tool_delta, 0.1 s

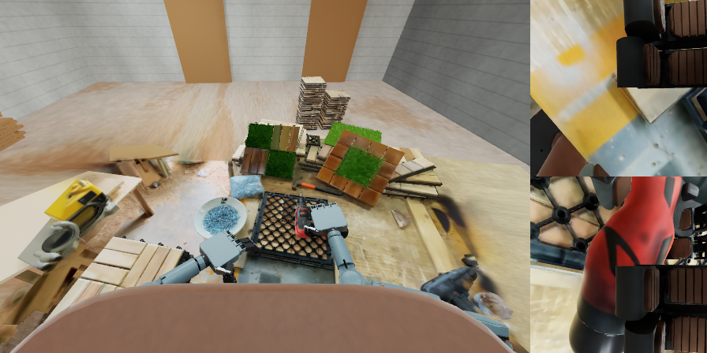R 212 657 404, 11 99 -2, -37 2 -93, 46, tips -69 -70 109, -82 -127 117, -59 -139 115, -14 -80 59, 5 -92 52. L -91 667 241, -2 97 -26, 41 24 88, 116, tips -79 56 118, -105 187 105, -79 197 103, -12 82 61, 8 92 53. Base. Camera 711, 0 68 73, 100 -1 0

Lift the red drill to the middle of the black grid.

R500498504501499501480t503500499i500501500m500500500r500500501l500500501 L500499502500500500504t500501500i500500500m500500500r500500500l500500500 B500500500
